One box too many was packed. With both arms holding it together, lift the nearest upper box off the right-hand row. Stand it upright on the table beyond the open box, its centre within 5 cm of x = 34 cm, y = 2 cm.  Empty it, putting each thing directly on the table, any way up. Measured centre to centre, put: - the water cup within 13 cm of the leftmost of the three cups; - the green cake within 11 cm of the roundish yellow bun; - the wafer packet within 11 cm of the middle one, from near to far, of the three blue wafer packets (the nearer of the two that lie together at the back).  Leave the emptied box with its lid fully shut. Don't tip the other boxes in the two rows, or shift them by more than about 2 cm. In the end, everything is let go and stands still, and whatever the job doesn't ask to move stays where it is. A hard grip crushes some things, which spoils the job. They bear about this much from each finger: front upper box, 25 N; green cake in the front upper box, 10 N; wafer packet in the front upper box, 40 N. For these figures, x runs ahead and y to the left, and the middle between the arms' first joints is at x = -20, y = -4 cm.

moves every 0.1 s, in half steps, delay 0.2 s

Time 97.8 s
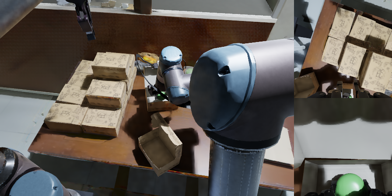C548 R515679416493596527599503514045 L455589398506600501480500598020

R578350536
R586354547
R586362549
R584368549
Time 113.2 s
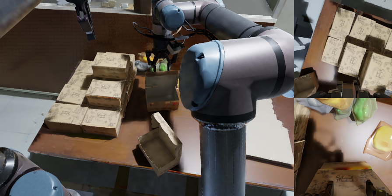C548 R515652428502598483599500511057 L455589398506600501480500598020

R504512452
R505516456
R503522458
R504526460
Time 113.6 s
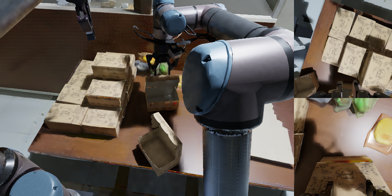C548 R516653423502598483599500511057 L455589398506600501480500598020

R504530460
R504532460
R504532460
R504534460
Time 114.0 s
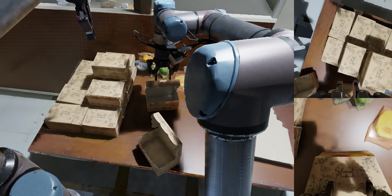C548 R517656418502598483599500511057 L455589398506600501480500598020

R502532463
R506480470
R507428478
R532384489504502501500
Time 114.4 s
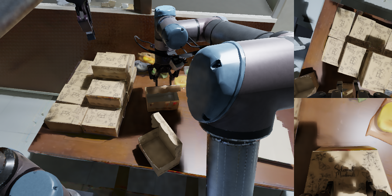C548 R517660414502598483599500511057 L455589398506600501480500598020

R557358498506504501500
R583346506510508500500
R600346509513510501500
R582382509510508500500
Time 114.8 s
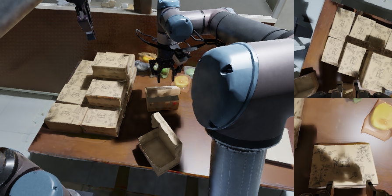C548 R520649412502599484599500511057 L455589398506600501480500598020

R588384509512508499500
R594382510512508499500
R605370512515508501500
R613360512515510501500
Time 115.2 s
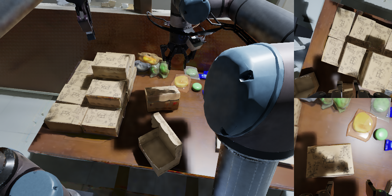C548 R531633413501599489600500507057 L455589398506600501480500598020

R590390509511508502500
R588392507511508502500
R588392507510508500500
R579402507510506500500
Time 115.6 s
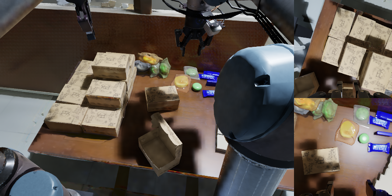C548 R543617415501600494600500503057 L455589398506600501480500598020

R573410507510506500500
R552436505506504501500
R533458503
R518476500
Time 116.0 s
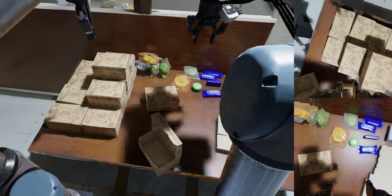C548 R553606416500600498600500501057 L455589398506600501480500598020

R508488500
R504494499
hold
hold
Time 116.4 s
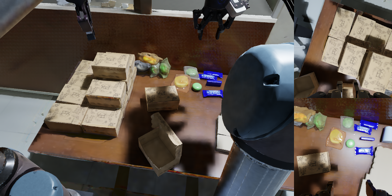C548 R556602417500600500600500500057 L455589398506600501480500598020

hold
hold
hold
hold
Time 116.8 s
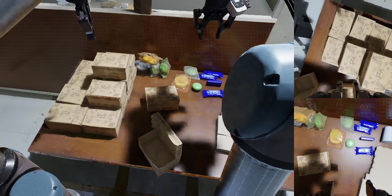C548 R556602416500600500600500500057 L455589398506600501480500598020

hold
hold
hold
hold
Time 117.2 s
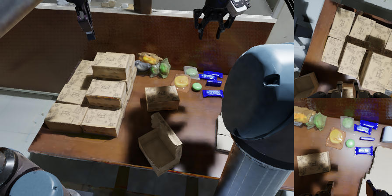C548 R556601416500600500600500500057 L455589398506600501480500598020

hold
hold
hold
hold
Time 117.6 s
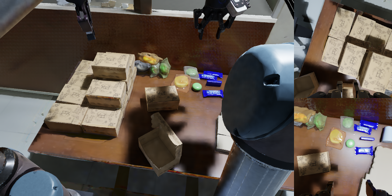C548 R556601416500600500600500500057 L455589398506600501480500598020

done
